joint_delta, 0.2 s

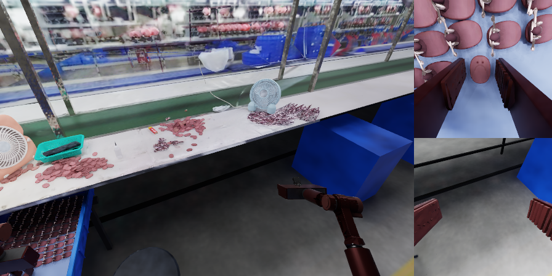R joints 117 -77 -88 -76 16 53 -7, 698 -386 -28, 79 1 -62, 1 -100 0, 92. L joints 71 63 -91 -64 -25 81 0, 401 721 -197, 8 2 -100, 20 -98 0, 31. Base. Camera 54 0 680, 83 0 -56, 0 -100 0

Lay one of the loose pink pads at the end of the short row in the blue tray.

L502496499483500515496499 B500500500
